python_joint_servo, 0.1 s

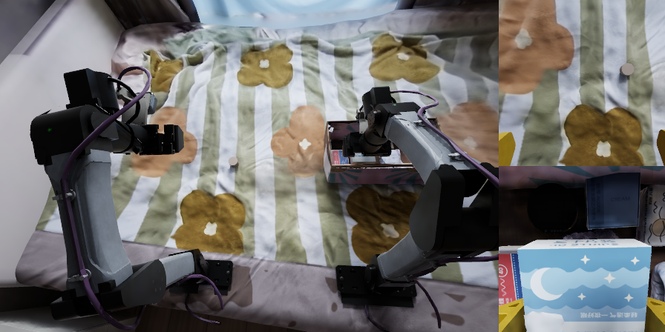R joints 2 102 75 -54 4 3, 362 -248 115, 17 -6 -98, -3 -100 6, 65. L joints 13 80 104 -86 6 11, 281 298 340, 48 0 -88, 0 -100 1, 93. Camera -1 9 792, 42 12 -90, 5 -99 -11
right.servo_j([0.041, 1.783, 1.318, -0.934, 0.070, 0.055])
right.gripper.move(0.065)
left.servo_j([0.222, 1.394, 1.809, -1.498, 0.107, 0.194])
left.gripper.move(0.093)

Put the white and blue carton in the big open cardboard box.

right.servo_j([0.034, 1.772, 1.279, -0.896, 0.078, 0.046])
right.gripper.move(0.063)
